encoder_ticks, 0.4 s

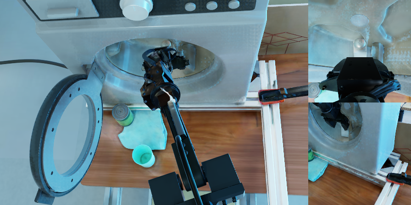R joints 21 5 24 -18 29 28, 354 112 102, 56 5 -83, 12 -99 3, 46. Camera 4 1 773, 35 18 -92, 7 -98 -17
2284,2101,2325,1841,2373,2363,46

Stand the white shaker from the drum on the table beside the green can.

2263,2187,2234,1866,2371,2319,46
